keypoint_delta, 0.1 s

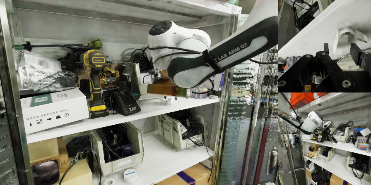R 142 174 698, 24 74 63, -94 2 34, 42. Camera 527, 0 22 98, 100 -1 0

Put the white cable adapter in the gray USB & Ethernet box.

R499512516497500504497498503
